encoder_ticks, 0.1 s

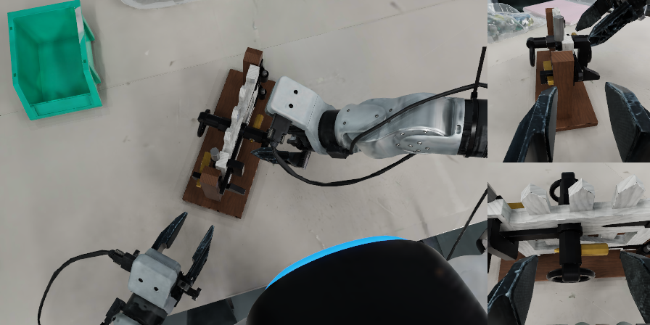R joints -75 -74 80 -28 88 21 -6, 285 -45 109, 44 62 -65, 80 -60 -5, 66. L joints -47 94 -117 -38 -26 -48 35, 179 86 129, 70 -70 -17, -71 -71 1, 34. Camera 91 48 675, 27 -8 -96, -30 -95 0
1193,1204,2960,1732,3054,2289,1978,66,1512,3113,715,1613,1755,1500,2442,34

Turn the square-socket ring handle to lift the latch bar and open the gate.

1159,1072,2935,1670,3088,2315,2052,66,1512,3113,715,1613,1755,1500,2442,34
